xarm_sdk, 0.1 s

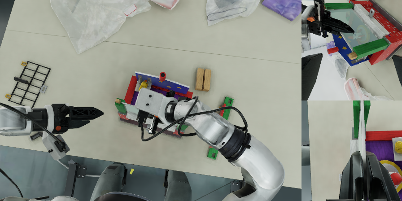R 277 28 161, 8 70 -71, 99 -11 -1, 3. L 226 141 224, 27 -79 -54, -17 52 -84, 82. Camera 141 -16 837, 24 4 -97, 17 -98 0
right.set_servo_cartesian([276.7, 28.3, 161.5, -179.4, -44.6, 83.0])
right.set_gripper_position(31)
left.set_servo_cartesian([225.6, 140.8, 224.2, -123.0, 0.2, -161.5])
left.set_gripper_position(847)

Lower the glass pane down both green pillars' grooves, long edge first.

right.set_servo_cartesian([276.7, 28.3, 155.4, -179.5, -44.3, 83.1])
right.set_gripper_position(0)
left.set_servo_cartesian([225.7, 140.9, 224.1, -123.1, 0.3, -161.4])
left.set_gripper_position(850)
